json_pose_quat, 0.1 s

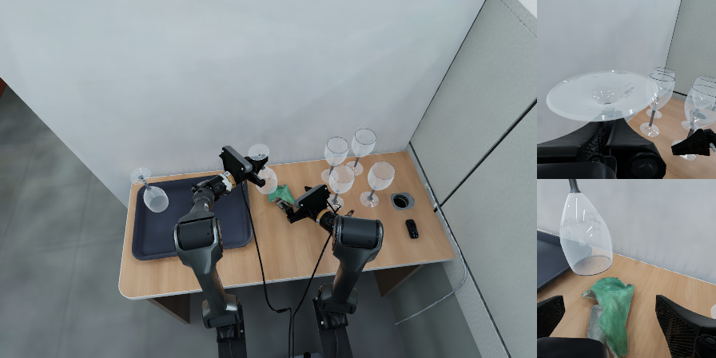R 354 -98 86, 79 46 -40, 50 -86 -1, 99. L 441 -1 206, 56 -82 -13, -81 -57 11, 7. Camera -173 26 1047, 54 -4 -84, -11 -99 -3
{"right": {"position": [0.354, -0.098, 0.086], "rotation": [0.147, -0.810, -0.215, -0.525], "gripper": 0.099}, "left": {"position": [0.441, -0.001, 0.206], "rotation": [0.343, 0.683, -0.314, 0.563], "gripper": 0.007}}

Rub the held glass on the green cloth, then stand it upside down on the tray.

{"right": {"position": [0.353, -0.098, 0.080], "rotation": [0.145, -0.817, -0.220, -0.513]}, "left": {"position": [0.443, 0.009, 0.198], "rotation": [0.301, 0.675, -0.371, 0.562], "gripper": 0.000}}
